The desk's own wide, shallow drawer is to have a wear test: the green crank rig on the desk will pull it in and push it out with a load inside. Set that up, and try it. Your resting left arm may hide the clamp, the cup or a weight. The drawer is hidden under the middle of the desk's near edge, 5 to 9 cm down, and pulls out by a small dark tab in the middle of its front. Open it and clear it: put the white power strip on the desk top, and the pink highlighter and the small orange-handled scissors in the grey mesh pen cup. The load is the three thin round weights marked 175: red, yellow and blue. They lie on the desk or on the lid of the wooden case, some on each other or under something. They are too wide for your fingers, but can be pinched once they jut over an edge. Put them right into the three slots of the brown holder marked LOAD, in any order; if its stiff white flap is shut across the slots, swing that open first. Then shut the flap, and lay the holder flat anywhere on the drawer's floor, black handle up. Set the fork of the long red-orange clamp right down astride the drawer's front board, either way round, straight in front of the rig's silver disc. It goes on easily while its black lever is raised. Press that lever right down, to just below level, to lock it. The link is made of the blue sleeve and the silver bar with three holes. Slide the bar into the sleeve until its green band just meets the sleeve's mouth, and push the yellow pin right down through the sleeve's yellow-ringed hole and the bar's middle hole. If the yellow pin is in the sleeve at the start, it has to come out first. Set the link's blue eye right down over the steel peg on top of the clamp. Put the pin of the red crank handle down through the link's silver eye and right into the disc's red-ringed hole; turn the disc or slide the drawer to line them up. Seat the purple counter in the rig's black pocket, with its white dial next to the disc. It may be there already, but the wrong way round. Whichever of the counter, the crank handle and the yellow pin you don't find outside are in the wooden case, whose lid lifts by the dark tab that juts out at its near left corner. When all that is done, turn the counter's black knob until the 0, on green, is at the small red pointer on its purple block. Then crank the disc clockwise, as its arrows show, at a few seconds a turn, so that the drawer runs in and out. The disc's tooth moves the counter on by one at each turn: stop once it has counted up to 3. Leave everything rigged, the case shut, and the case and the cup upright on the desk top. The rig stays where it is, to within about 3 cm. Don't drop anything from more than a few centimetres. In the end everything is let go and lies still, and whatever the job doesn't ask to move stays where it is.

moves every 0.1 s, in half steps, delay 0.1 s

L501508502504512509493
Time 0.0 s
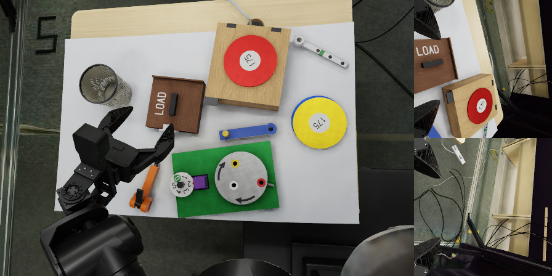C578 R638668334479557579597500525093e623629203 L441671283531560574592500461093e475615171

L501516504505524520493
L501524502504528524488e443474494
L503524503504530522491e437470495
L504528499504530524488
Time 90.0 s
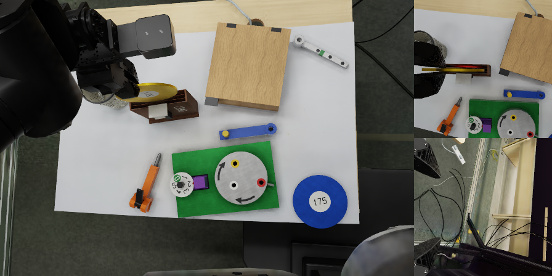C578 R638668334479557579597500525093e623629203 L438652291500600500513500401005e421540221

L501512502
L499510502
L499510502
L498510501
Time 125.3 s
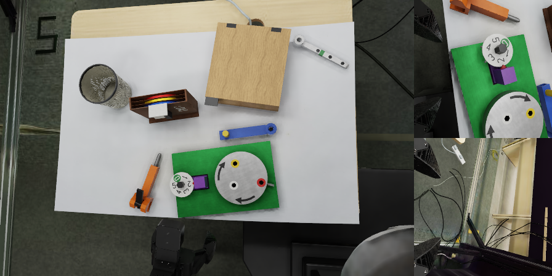C578 R638668334479557579597500525093e623629203 L454709217503592539599503487087e444569158

L516524488503488497505
L512520489502490499500
L510516493501492498500
L508512494501492498500
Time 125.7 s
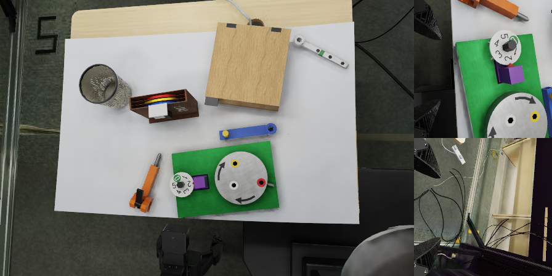C578 R638668334479557579597500525093e623629203 L457713215502591541600501494092e448573156

L505510497502494499500
L505510495502494499500
L505510495
L505510495501496498500
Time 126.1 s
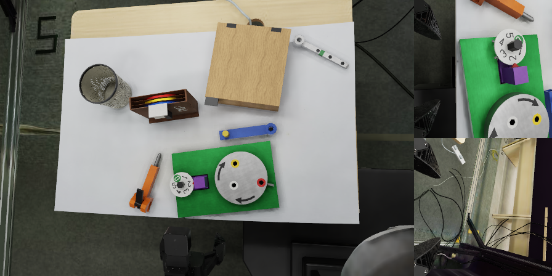C578 R638668334479557579597500525093e623629203 L458715214501591542600500497092e450575155

L505506497
L503504497
hold
hold
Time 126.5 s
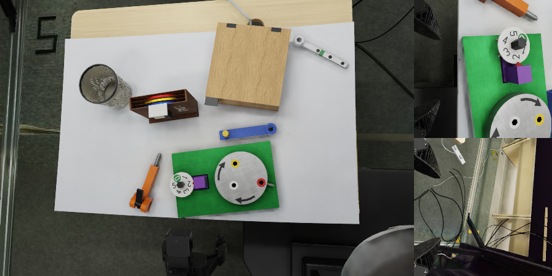C578 R638668334479557579597500525093e623629203 L458716213501591542600500498092e451577155

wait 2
L503524511500498500500
L505544520
L505536520
L503530513
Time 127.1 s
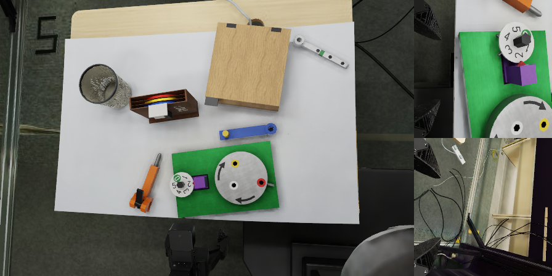C578 R638668334479557579597500525093e623629203 L459721216501591542600500499092e453582156

L501530511
L502520509
L502516509
L500518506
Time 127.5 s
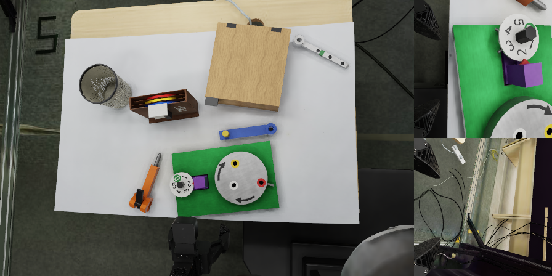C578 R638668334479557579597500525093e623629203 L459726218501591542600500499092e454587158

L500518506
L501510504
L501508502
L499510502
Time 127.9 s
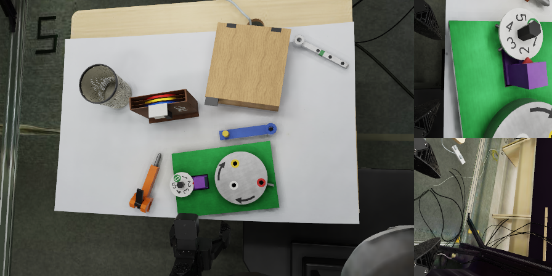C578 R638668334479557579597500525093e623629203 L459728219501591542600500499092e455590159

L501512504
L501512504
L501510504
L499508502
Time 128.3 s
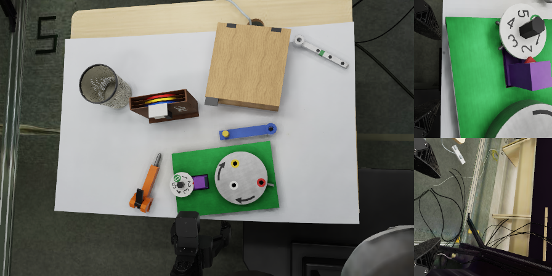C578 R638668334479557579597500525093e623629203 L459731220501591542600500499092e455591160

L499504502500498500464
L500502500500498500464
L500500500500500500469
L500500500500500500486
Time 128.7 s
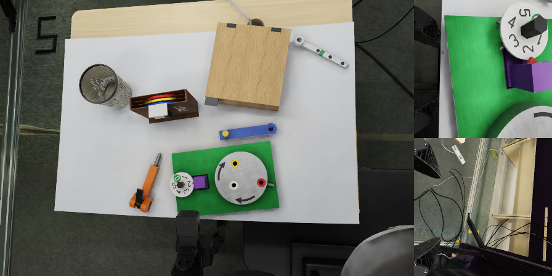C578 R638668334479557579597500525093e623629203 L459731221500591543600500500070e455592160

L501500498498500499486
L501500498498500499486
hold
hold
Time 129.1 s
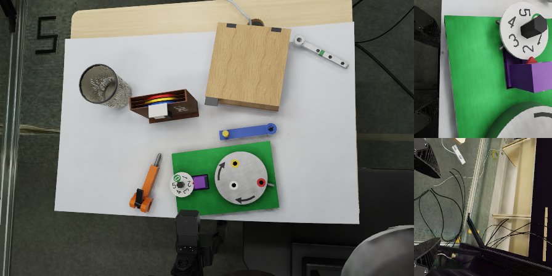C578 R638668334479557579597500525093e623629203 L459731221500591542600500500070e455592160

hold
hold
hold
L500500469
L500500440
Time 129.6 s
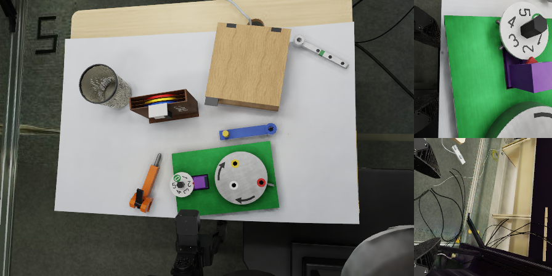C578 R638668334479557579597500525093e623629203 L459731217500591542600500500070e456591159

L500500435
L500500435
L501500430
L500500435
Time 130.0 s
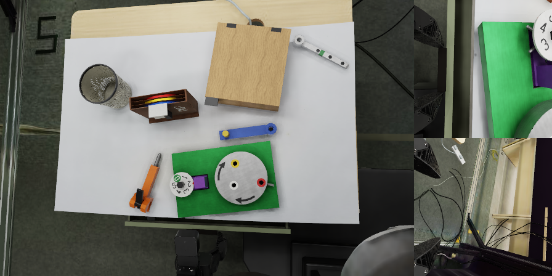C578 R638668334479557579597500525093e623629203 L459731205501591542600500500070e459589156

L500500435
L499500429
L500500434e528496481
L501500432e530498481
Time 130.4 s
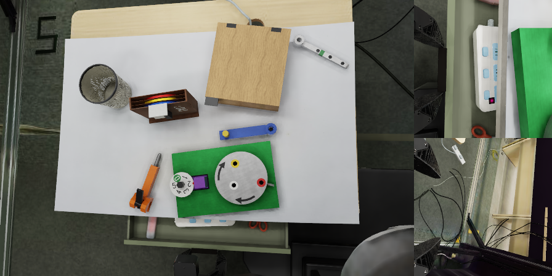C578 R638668334479557579597500525093e623629203 L459731194501591542600500499070e462588153

L500500427
L501500432
L500500440
L500500448
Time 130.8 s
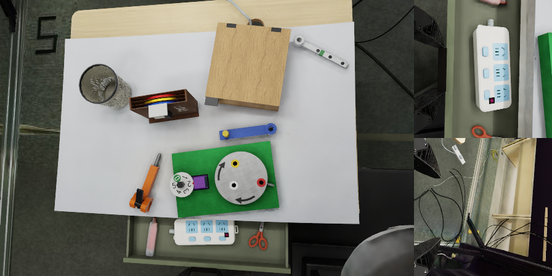C578 R638668334479557579597500525093e623629203 L459731182501591542600500499070e467588151

L501500452
L501500461
L501500473
L500500477
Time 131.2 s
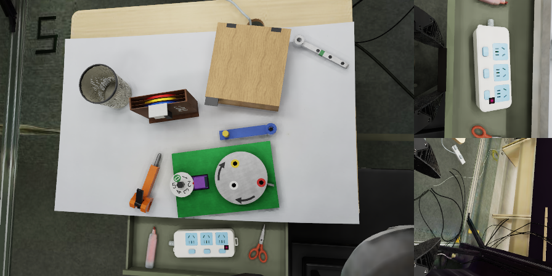C578 R638668334479557579597500525093e623629203 L459731176501591542600500499070e469589150

L500500479
L500500479
L501500482
L501500482
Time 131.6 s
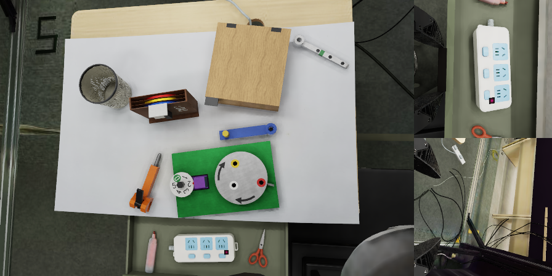C578 R638668334479557579597500525093e623629203 L459731173501591542600500500070e469589150

L501500482e494506507
L500500484e492506506
L502500484
L501500488
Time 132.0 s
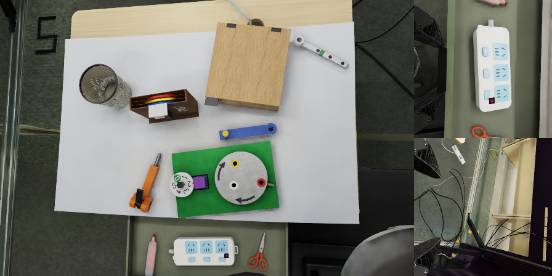C578 R638668334479557579597500525093e623629203 L459731171500591542600500500070e469590151

L500500492
L502500494500500500520
L502500494500500500520
L501502498499500502517
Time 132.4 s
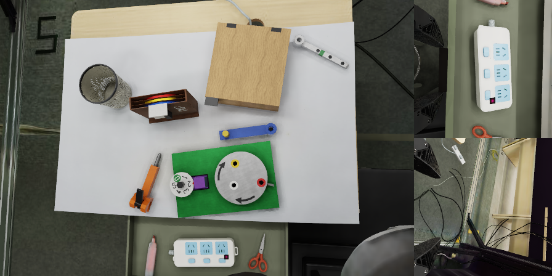C578 R638668334479557579597500525093e623629203 L459731170500591542600500500082e469590151

L501500502502500501508
L503500503
hold
L502500507
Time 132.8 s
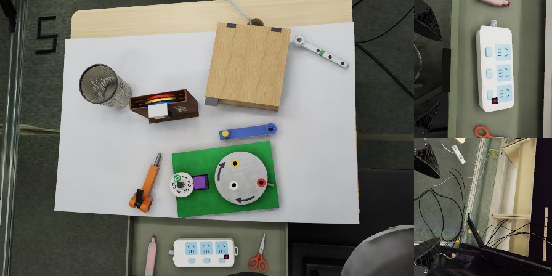C578 R638668334479557579597500525093e623629203 L459731169500591542600500500090e469590151

L502500507
L501500504
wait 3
L501454498
L500406492
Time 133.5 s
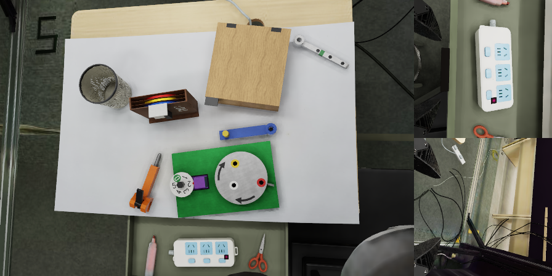C578 R638668334479557579597500525093e623629203 L459728171500590543600500500090e467586150

L496412501498512501500
L496442522498524501500
L495474548499532502500
L492496550497538503500
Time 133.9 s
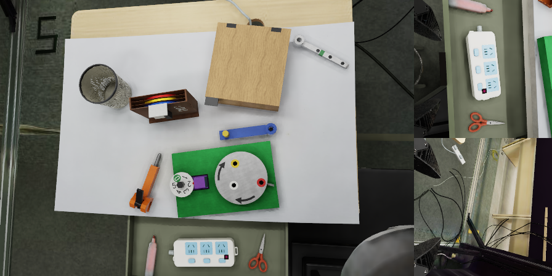C578 R638668334479557579597500525093e623629203 L459716173505591540599501486090e459573149

L494506559497540503500
L491510560497538503500
L495506546499538504500e466502526
L497504532499540504500e471500523
